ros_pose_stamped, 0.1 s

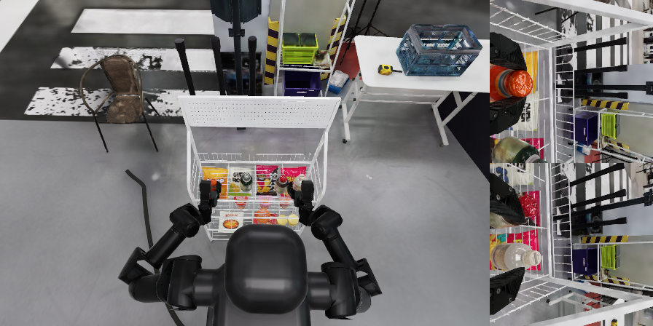R 531 -197 161, 87 0 -50, -1 -100 0, 66. L 519 235 146, 86 -1 -50, -1 -100 0, 34. Camera -81 36 1362, 51 3 -86, 5 -100 -1
right_pose: {position: {x: 0.5312, y: -0.1972, z: 0.1606}, orientation: {x: 0.866, y: -0.003, z: 0.500, w: 0.001}}
right_gripper: {position: 0.0659}
left_pose: {position: {x: 0.5187, y: 0.2350, z: 0.1461}, orientation: {x: 0.867, y: -0.003, z: 0.498, w: 0.002}}
left_gripper: {position: 0.0342}

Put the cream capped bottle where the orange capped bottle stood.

right_pose: {position: {x: 0.5316, y: -0.2104, z: 0.1598}, orientation: {x: 0.866, y: -0.011, z: 0.500, w: 0.005}}
right_gripper: {position: 0.0660}
left_pose: {position: {x: 0.5196, y: 0.2360, z: 0.1483}, orientation: {x: 0.865, y: -0.003, z: 0.501, w: 0.002}}
left_gripper: {position: 0.0138}
